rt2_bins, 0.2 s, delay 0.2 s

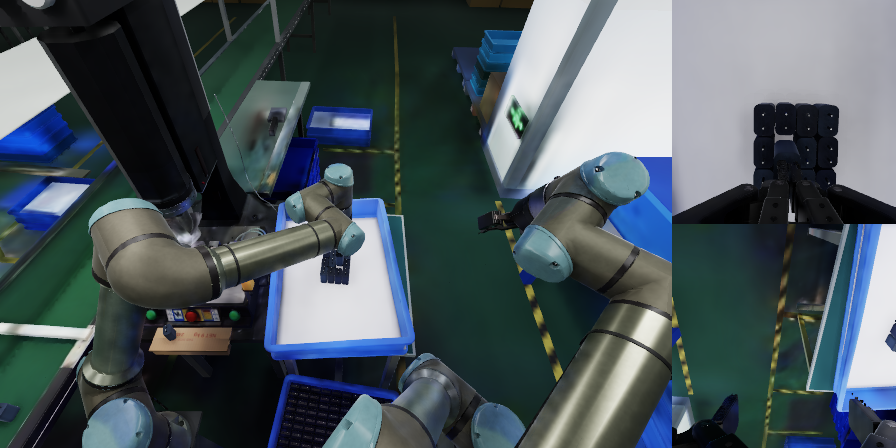R 376 -438 444, 47 2 -88, -1 100 2, 88. L 531 -63 161, -4 0 -100, 9 100 -1, 4. Camera -115 -68 997, 67 2 -74, 1 -100 -1

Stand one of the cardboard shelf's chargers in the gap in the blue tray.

0 128 128 128 128 128 128 0 128 128 127 128 128 128 254
